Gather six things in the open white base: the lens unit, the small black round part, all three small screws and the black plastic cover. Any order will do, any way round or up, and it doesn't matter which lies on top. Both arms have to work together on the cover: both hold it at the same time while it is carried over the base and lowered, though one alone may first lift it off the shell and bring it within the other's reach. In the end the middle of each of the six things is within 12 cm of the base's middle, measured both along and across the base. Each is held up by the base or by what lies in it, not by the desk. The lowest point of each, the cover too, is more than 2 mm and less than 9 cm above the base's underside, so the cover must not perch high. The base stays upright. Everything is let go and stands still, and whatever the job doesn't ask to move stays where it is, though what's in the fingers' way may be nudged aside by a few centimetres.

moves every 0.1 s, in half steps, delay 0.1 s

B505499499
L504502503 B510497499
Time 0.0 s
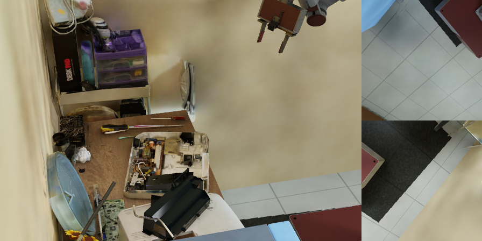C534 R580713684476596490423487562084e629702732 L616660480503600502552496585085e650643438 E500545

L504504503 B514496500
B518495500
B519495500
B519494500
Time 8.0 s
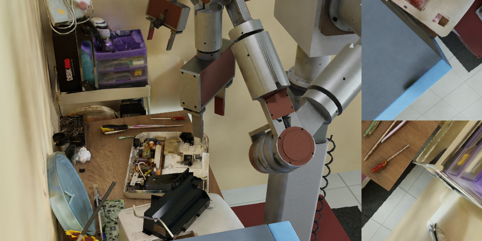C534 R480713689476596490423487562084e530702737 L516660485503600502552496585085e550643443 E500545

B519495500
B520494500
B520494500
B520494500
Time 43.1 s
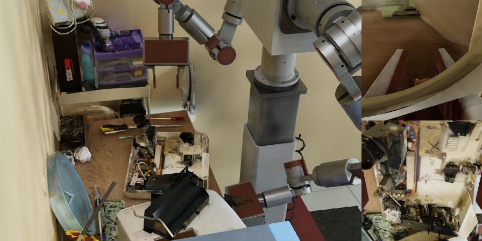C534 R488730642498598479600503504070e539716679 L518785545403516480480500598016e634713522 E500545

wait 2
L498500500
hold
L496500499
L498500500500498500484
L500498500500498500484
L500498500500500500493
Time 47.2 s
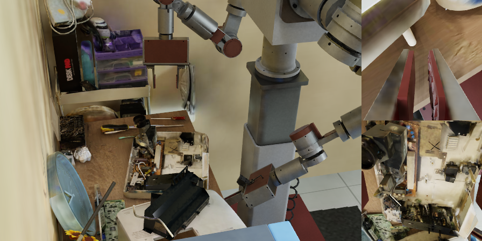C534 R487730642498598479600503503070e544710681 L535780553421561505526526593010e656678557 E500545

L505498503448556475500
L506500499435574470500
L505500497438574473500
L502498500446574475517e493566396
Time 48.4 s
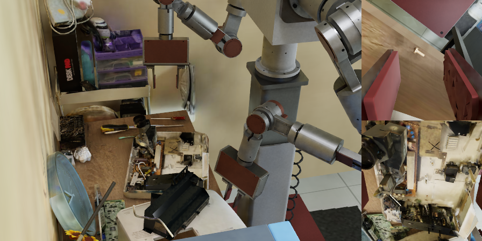C534 R487730642498598479600503503070e544710681 L538780554483599504567514427028e622710512 E500545

L486506497488580479500
L490506498495558485500
L492504498498536491500
L498504500499518496500e490500508
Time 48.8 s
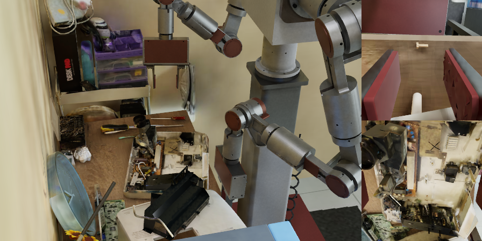C534 R487730642498598479600503503070e544710681 L536781554498600501522501403028e602714504 E500545

Le507500516
hold
hold
hold
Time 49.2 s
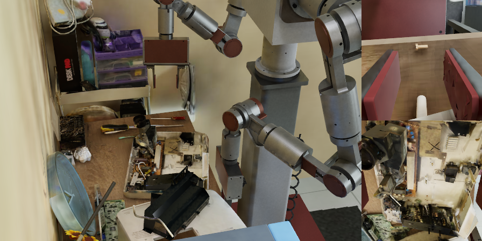C534 R488730642498598479600503503070e544710681 L535781554499600501517501401028e601714505 E500545

L504510499
L506522499500496500500
L504524499e522498521
L502520500e521498525
L504512503
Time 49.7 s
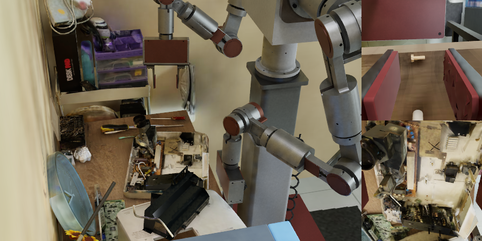C534 R488730642498598479600503503070e544710681 L536786554499600500518500402028e603714506 E500545

L502506500
L500504500
L500504500e514498521
L500502500500500500472e514498521
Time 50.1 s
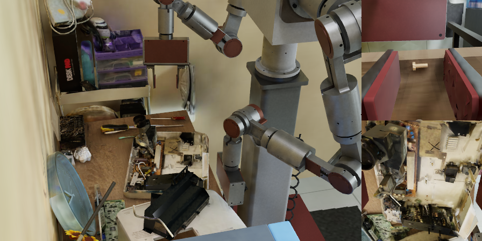C534 R488730642498598479600503503070e544710681 L537787554499600500519500402028e604714508 E500545

L502500502500500500472
L500500500500500500491
L500500500500500500493
L500500500500500500493
L500498500500500500493
L496490499
L494480499
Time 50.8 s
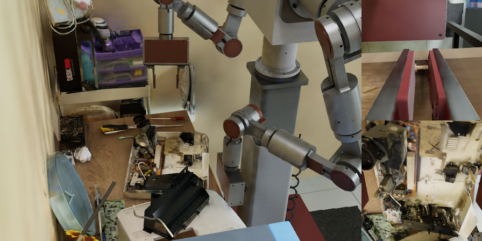C534 R488730642498598479600503503070e544710681 L537787554499600500519500402008e606714510 E500545

L490466500
L489456502
L489462504
L491470502e498500522
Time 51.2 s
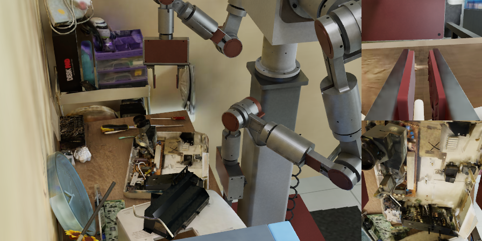C534 R488730642498598479600503503070e544710681 L536781554500600500519500402008e605714512 E500545

L496482501e503498517
L500496500
hold
hold
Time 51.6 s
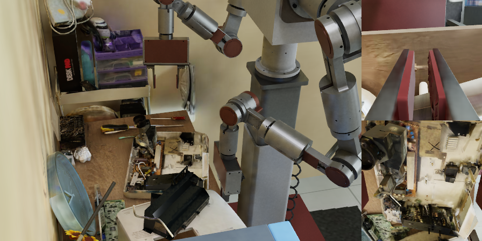C534 R488730642498598479600503503070e544710681 L534777555499600500518500402008e604714515 E500545

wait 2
L499480504500494500493
L498462508500490500493
L495432515500482500493
L496406522500474500493
L476412538504458499493
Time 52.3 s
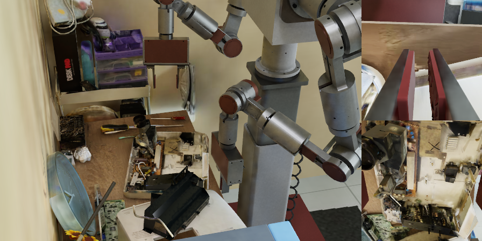C534 R488730642498598479600503503070e544710681 L533766556499600499529500404008e602714521 E500545

L457424550507446497493e440490582
L431454568511432494493e423484576
L411482578514424493493
L405490583514422493493
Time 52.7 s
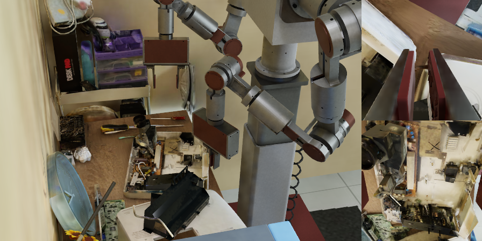C534 R487730642498598479600503503070e544710681 L523754568502600506570503428008e591711537 E500545

L407490583514420493493e400488502
L409508575512426492493e403494474
L412526570511430494493
L435558550509450498493
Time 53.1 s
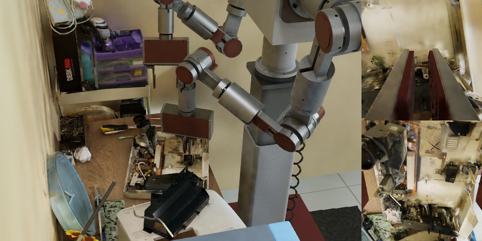C534 R487730642498598479600503503070e544710681 L504755586500599517599502483008e573708542 E500545

L458590534507470497493e472502468
L480600516502484498493e473508443
L494602499
L498574498
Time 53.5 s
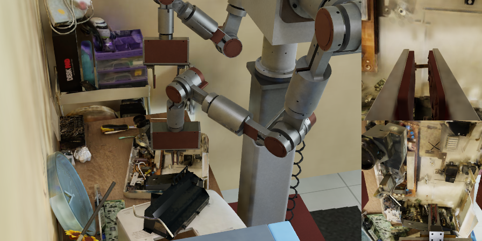C534 R487730642498598479600503503070e544710681 L496774592498598520600501504008e567708536 E500545

L500548500e474502456
L500524500500500500514e474500458
L499506494500500500513
hold
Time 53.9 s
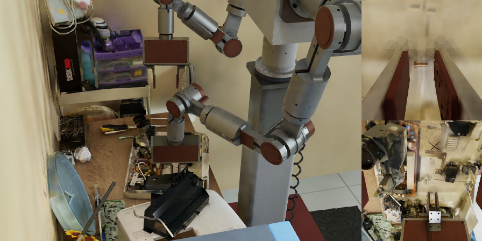C534 R487730642498598479600503503070e544710681 L496784591498598520600501504018e564709529 E500545

hold
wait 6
L500480500
L500462500
L500432500e476496479
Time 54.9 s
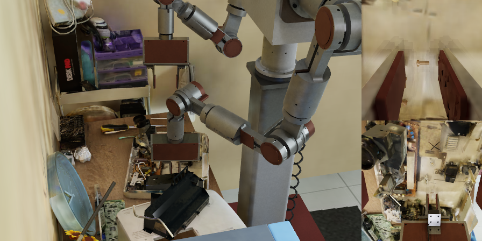C534 R487730642498598479600503503070e544710681 L496781591498598520600501504021e563709529 E500545

L500404500e466492477
L496392481498506502540
L498388469498508500540
L496404440500512500540
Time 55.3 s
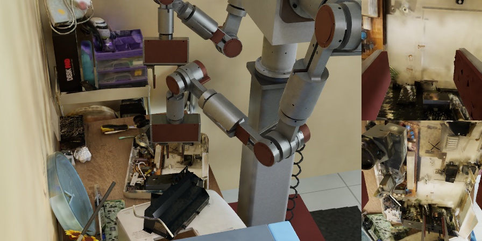C534 R487730642498598479600503503070e544710681 L496760589499598520600501503050e558707524 E500545

L491422412500518502524e459488422
L492448392498520502508e459486400
L490468381498522502500
L490474380498522500500
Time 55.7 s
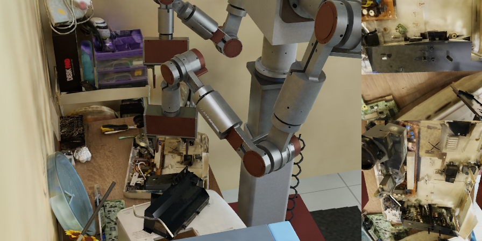C534 R488730642498598479600503503070e544710681 L494745570500598520599502488083e551705510 E500545

L490474380498522500500
L490474381498522500500
L492476380498524500500
L492476380498524502500e492460390
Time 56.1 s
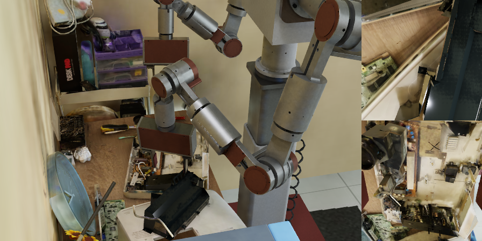C534 R488730642498598479600503503070e544710681 L493740544505598518595501470083e549701490 E500545

L492476380498522502500e496454391
L491486386498520502500
L491498394498518500500
L496514430498512500500
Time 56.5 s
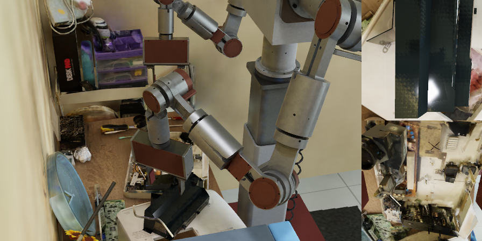C534 R488730642498598479600503503070e544710681 L492736520507598516588501453083e549694470 E500545

L497528465498504500500
L499518485
L501504496
hold
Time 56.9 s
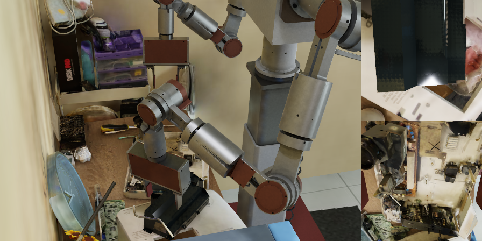C534 R487730642498598479600503503070e544710681 L490739512508599515587501450083e551691465 E500545

hold
L500508508500500502500
L501520515499500504500
L502538519499500504500
L503552525497498504500
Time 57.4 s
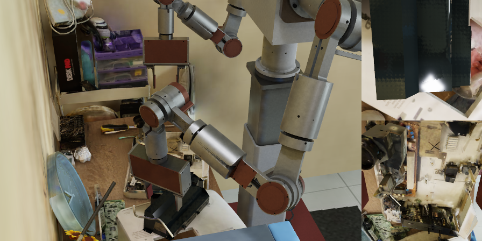C534 R487730642498598479600503503070e544710681 L490743514506599514587502450083e553693466 E500545

L505548517
L504538509
L501528504
L502520502
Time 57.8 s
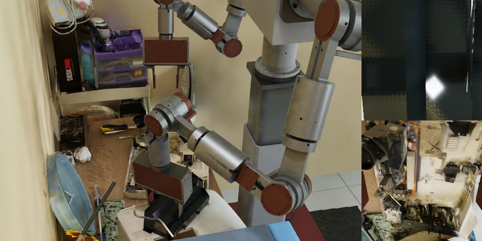C534 R487730642498598479600503503070e544710681 L491752517504599513587503451083e556696468 E500545

L502510500500500500460
L500502500500500500460
L500500500500500500460
L500500500500500500460
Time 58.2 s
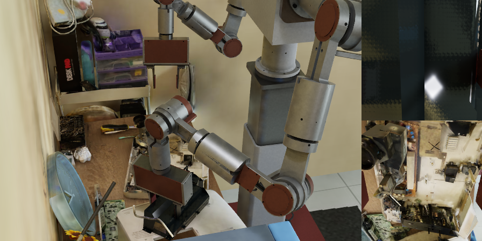C534 R487730642498598479600503503070e544710681 L491754517504599514587503451069e556696468 E500545

L498498500500500500460
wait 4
R499500484 L500486502
R499500467500504500500 L500472502
R498500438500508500500 L494462521500492500490
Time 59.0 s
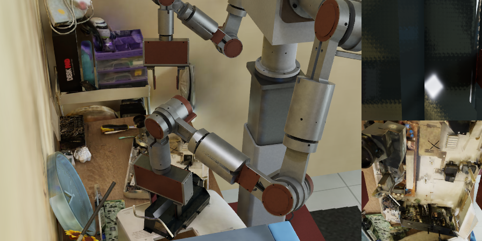C534 R488731640498598479600502503070e544710680 L491753517505599513587502451069e556696469 E500545

R497498416500508500500e487488463 L485458542502484500490
R496498399500508500500e480484459 L475466570502474498490
R494498391500510500500 L469474590503466496490
R495496385498510500500 L470476588502470498490
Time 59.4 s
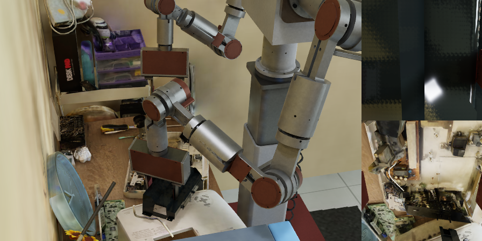C534 R487731621497598479600502495070e542707671 L488745529503599515594502466069e550697477 E500545

R495496385500510500500e474472448 L472480578500474498490e463500560
R495498395500510498500e465476462 L480486557502482498490e471496541
R495498407500506500500 L486488538502488500490
R498496432500504500500 L494494519500494500490
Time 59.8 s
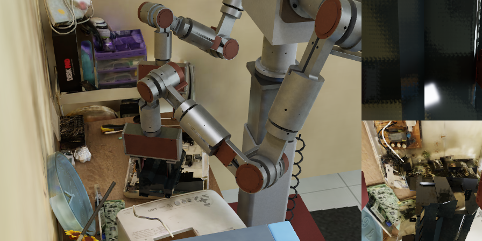C534 R485731598496598480599501487070e538701660 L483742543502599517599501483069e544698490 E500545

R497496454500504500500e469490492 L497498505
R498498479e472498507 L500498500
R496498497
hold
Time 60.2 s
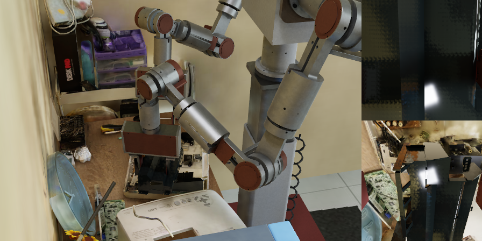C534 R485731589496598480599501485070e534699656 L482741545502599517599501485069e543698491 E500545

hold
R501514496
R502530490
R502544488e486512528
R500556488e479514534
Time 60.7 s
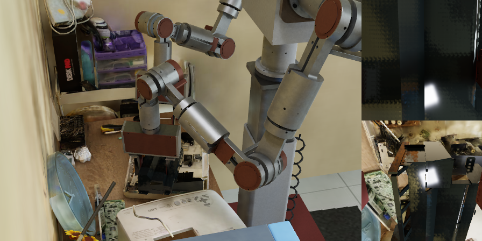C534 R486735588496598479599501485070e535699657 L482741545502599517599501485069e543698491 E500545

R497548493
R499536494
R499518496500500500460
R500504498500500500460e488502510
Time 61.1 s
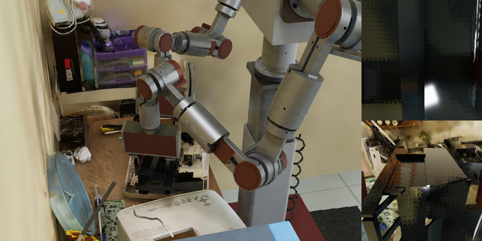C534 R485744586495598480599501485060e533701662 L482741545502599517599501485069e543698491 E500545

R500500500500500500460e488502510
R498500502500500500460
R500498500500500500460
R500498500500500500460
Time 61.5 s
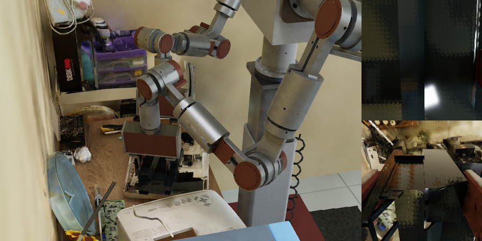C534 R485745586496598479599501485047e532702663 L482741545502599517599501485069e543698492 E500545

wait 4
R506500520 L507500518502498502490
R510498539502498502490 L515502538
R520500572505496507490 L526500571503496507490
R529498598504494509490e517536585 L535500595504494509490
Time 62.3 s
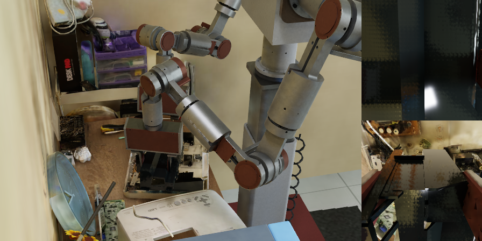C534 R486744592494598480599504486047e533704668 L484741551499598517599503487069e544700495 E500545

R533500615504494509490e520536598 L542502611504492509490
R532498623506492509490 L545502618506492509490
R536500622506492509490 L545504620506494509490
R534500619506494509490 L545504618506494511490
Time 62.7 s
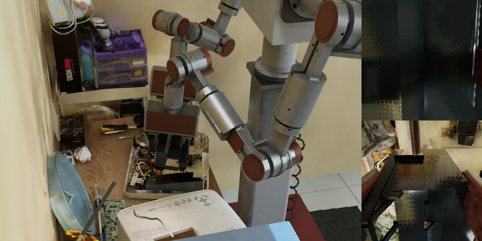C534 R493743616487598483599512492047e539711688 L493742575491597521599511492069e551705509 E500545

R527528596505494507490 L536528593504494509490
R522554572503496505490 L527556569503496505490e557518549
R514578540e555504558 L515580538e559518529
R505598513e552500533 L505596513
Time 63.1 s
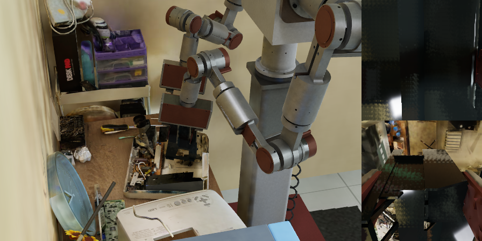C534 R498751634483597485598517496047e547714707 L500750593484596523598517496069e560709520 E500545

R504586503 L502584500
R502568500 L502568498
R504548501 L500548500e533506517
R504532501 L500532500e534506525
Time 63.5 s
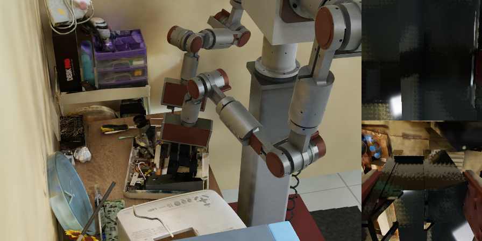C534 R498768635482597485598517496047e555714712 L500767594484596523598517496069e567711519 E500545

R502516500502500500520 L502514502500498500516
R500504500500500500520 L500502500500500500516
R500500500500500500513 L500500500500500500509
hold
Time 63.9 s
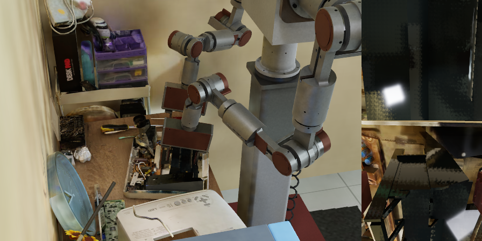C534 R499771635483597485598517496066e556714713 L500770594485596523599517496085e571712522 E500545

hold
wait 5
R502482502 L503482496
R505464505 L504464491
R509434514 L508436479
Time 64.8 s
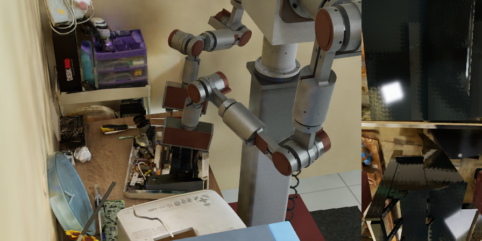C534 R500769636483598486599517497066e555714713 L501768593485596523599517496085e571712522 E500545

R509410524 L512412470e506500501
R500412541 L514412454e505502495
R493418556 L512420443
R492442547e492498509 L507444455
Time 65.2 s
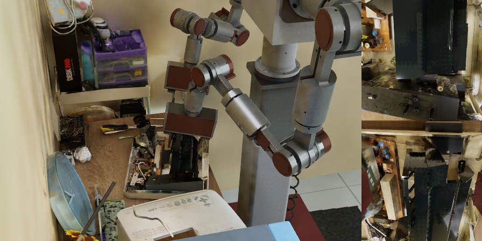C534 R501751642483598486599516497066e553714713 L503750585485596523599517497085e571712521 E500545

R495464532e500498502 L506462471
R499482514 L503482486
R500494502 L501496496
hold
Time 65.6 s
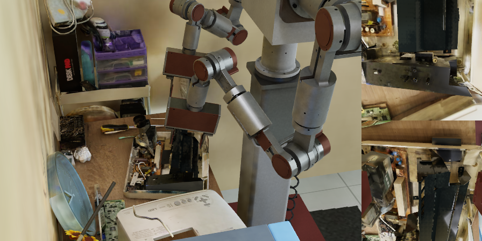C534 R500744648483598486599517497066e552714714 L504744580485596523599517497085e570712519 E500545

hold
hold
hold
hold
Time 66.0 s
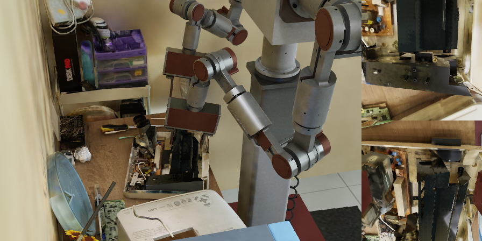C534 R500744648483598486599517497066e552714714 L504744580485596523599517497085e570712519 E500545

hold
hold
hold
hold
